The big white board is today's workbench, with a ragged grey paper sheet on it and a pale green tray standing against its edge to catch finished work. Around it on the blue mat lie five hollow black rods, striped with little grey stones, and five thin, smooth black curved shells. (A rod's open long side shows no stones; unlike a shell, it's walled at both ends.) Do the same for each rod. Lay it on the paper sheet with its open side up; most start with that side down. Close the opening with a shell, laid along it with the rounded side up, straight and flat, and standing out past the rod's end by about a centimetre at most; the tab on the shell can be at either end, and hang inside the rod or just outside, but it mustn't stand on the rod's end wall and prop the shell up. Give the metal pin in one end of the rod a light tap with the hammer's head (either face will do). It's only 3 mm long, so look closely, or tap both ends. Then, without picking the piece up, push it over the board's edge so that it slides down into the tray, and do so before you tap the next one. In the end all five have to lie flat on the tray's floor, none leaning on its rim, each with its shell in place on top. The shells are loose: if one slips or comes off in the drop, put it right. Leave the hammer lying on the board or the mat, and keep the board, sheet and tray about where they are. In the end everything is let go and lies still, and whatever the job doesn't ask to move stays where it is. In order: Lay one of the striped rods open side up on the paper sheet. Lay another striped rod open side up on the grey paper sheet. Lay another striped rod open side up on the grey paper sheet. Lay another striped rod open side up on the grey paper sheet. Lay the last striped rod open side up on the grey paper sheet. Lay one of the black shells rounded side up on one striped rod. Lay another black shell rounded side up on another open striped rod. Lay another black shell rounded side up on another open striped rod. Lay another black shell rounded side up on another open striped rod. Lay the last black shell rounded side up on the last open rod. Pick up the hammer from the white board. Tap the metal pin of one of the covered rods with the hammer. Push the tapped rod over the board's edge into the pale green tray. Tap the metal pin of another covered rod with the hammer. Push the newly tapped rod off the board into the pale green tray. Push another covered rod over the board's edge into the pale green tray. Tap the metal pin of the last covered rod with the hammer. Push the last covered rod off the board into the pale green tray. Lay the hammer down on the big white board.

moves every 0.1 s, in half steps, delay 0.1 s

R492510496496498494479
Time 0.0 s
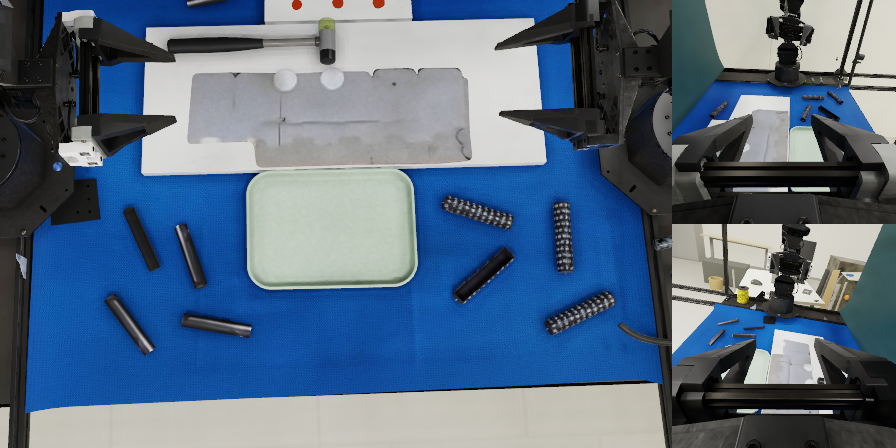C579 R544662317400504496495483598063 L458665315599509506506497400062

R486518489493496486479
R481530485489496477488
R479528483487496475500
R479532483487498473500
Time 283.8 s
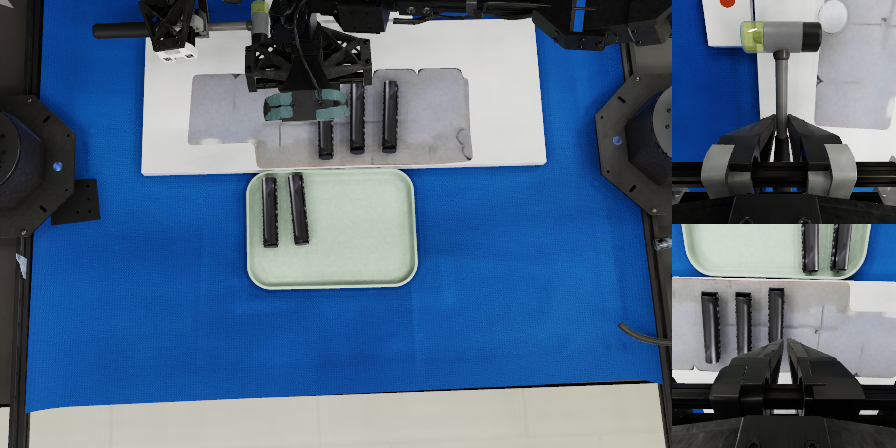C579 R494713328503597474400502495003 L456718359526597502502501400009

R516504541490502500500 L456506492
R512508539490502502500 L460506492
R511512531492502502500 L466506492
R511520525494502500500 L472506493
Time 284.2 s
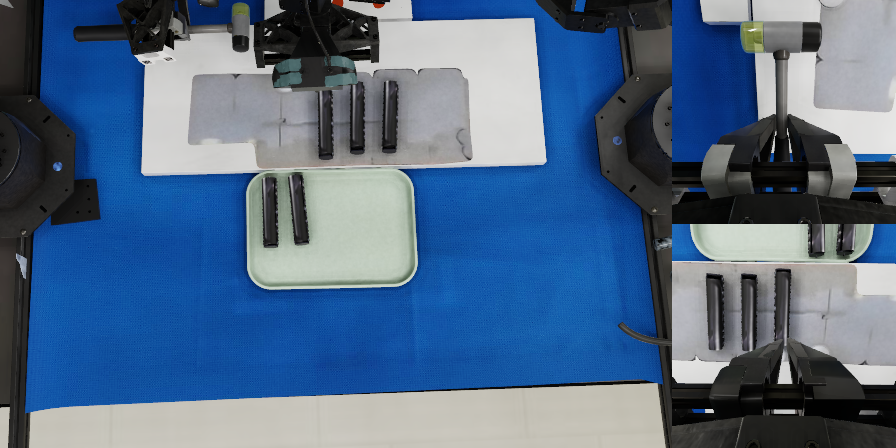C579 R496713335502595468400501496003 L449719358526597502502501400009

R509522518494500498500 L480506495
R507520514 L484506495
R507524512 L482506493
R507528512 L480506493
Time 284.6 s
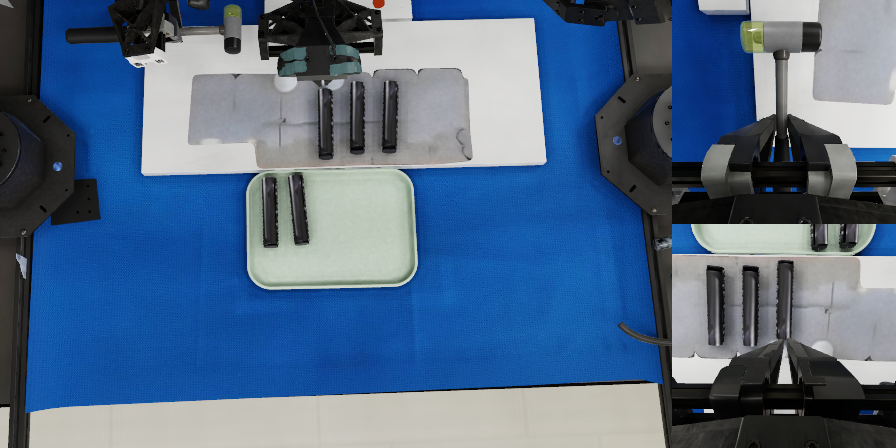C579 R497714337501594466400500496003 L446719357526597502503501400009

R508526510 L482506493
R508524510496502496500 L486508495
R506518508 L494506496496500502492
R502510506498500498500 L496504496
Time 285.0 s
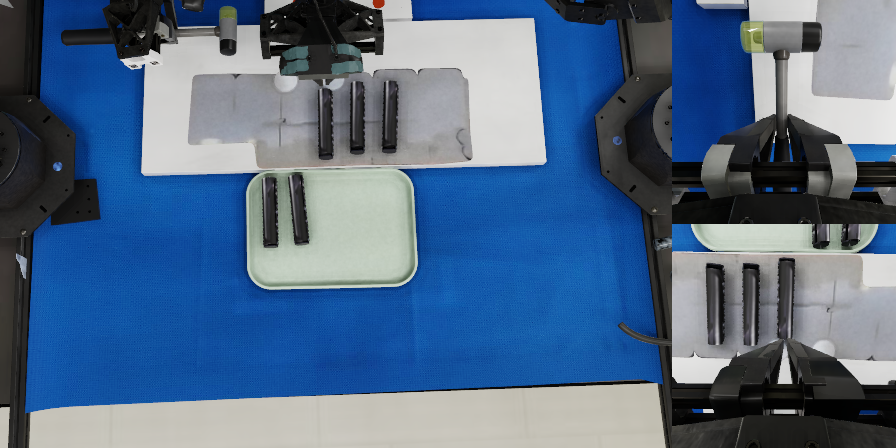C579 R497715338501594466400500497003 L445719357526596502502501400009

R502514506 L496504496
R502514506 L498506498
R502514506 L498504500
R502514506 L498504500
R502514506 L498504498
R502514506 L498504498
R502512506 L498504500
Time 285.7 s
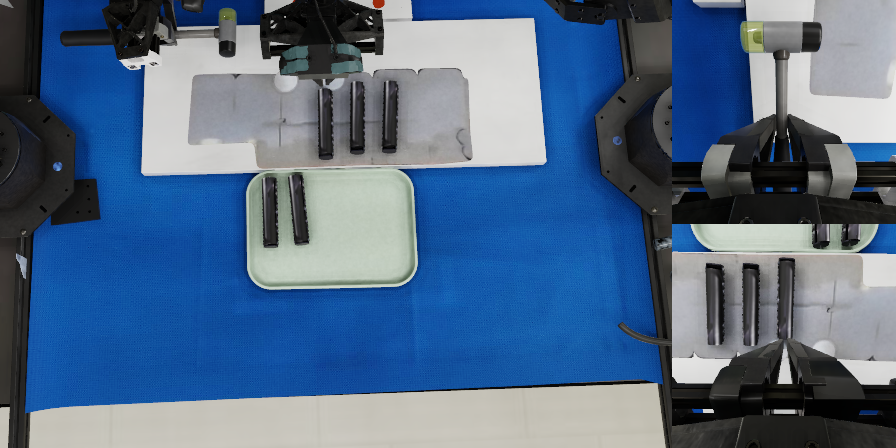C579 R497715338501594465400500497002 L444719356526597501502500400009

R502510506 L498504500
R502510506 L498504500
R502512506 L498504498
R500508506
R500506506 L498504498
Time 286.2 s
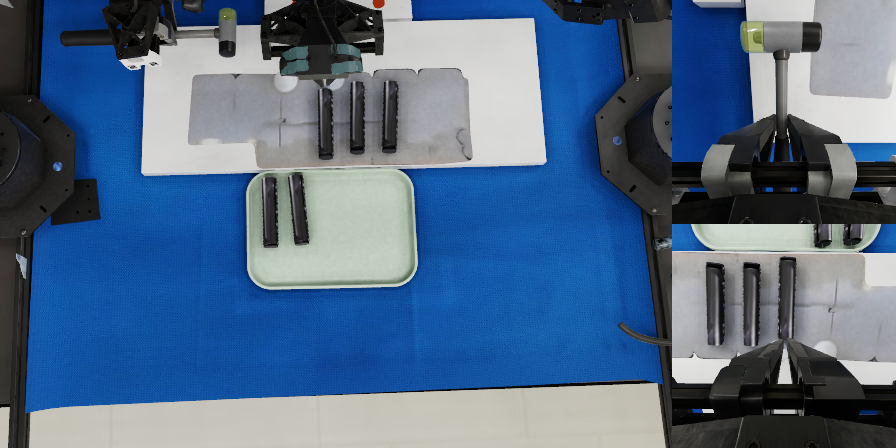C579 R497716338502594465400500496002 L444719356526597501502500400009

R500506504
R500504506 L498504498
R500502504 L498504500
R498502504
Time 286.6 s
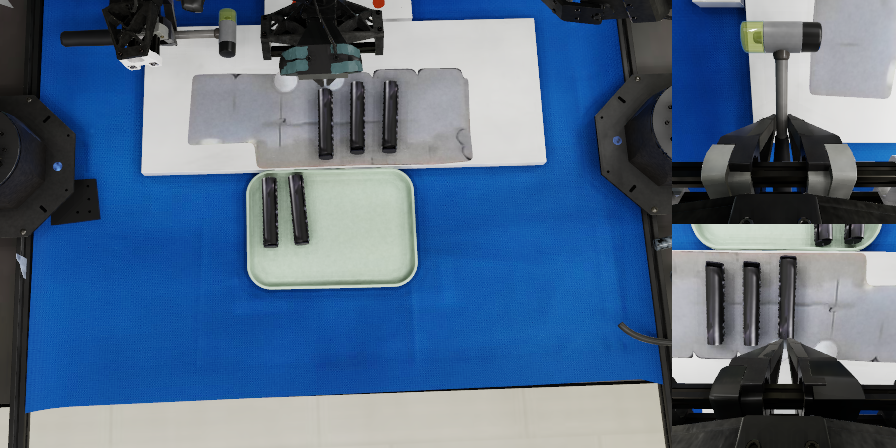C579 R497716338502594465400501496002 L444719356526597501502500400009

R500504504
R500504504
R500504504
R500504504
R500502504
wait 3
